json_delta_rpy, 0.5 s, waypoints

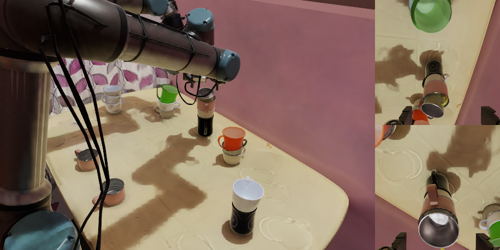R 652 64 226, 37 34 -86, -65 76 2, 86. L 675 202 290, 10 -49 -87, 99 10 6, 88. Camera 0 -677 655, 52 68 -52, 79 -61 0

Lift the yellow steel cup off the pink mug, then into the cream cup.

{"right": {"position": {"x": 18.8, "y": 15.8, "z": -41.0}, "rotation": {"roll": -1.7, "pitch": -1.2, "yaw": -0.9}}, "left": {"position": {"x": -0.9, "y": -0.3, "z": -1.7}, "grip": 0.99}}
